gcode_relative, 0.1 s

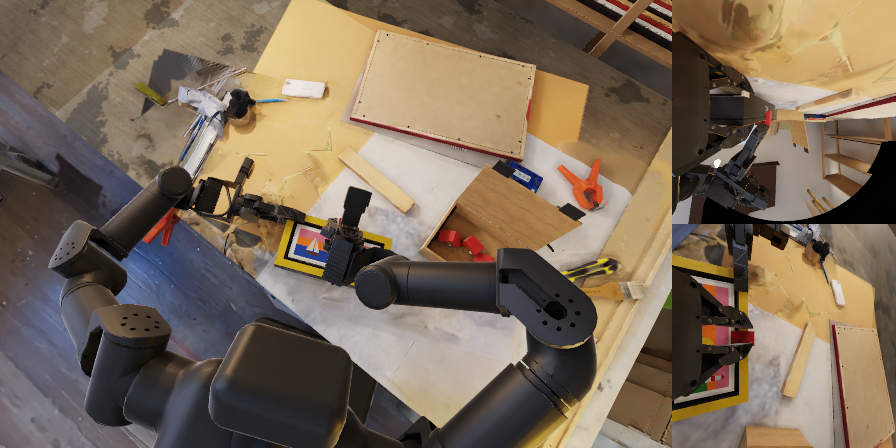R 408 26 92, 48 18 -86, 12 -98 -14, 29. L 390 136 60, 14 -98 -14, 2 -14 99, 57. Camera 158 -38 957, 27 9 -96, 36 -93 1

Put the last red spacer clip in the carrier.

T1 G91 G1 X0.0 Y-0.7 Z3.8 A0.0 B0.0 C-0.2 S0.0
T2 G91 G1 X0.0 Y0.0 Z0.0 A0.0 B0.0 C0.0 S15.4
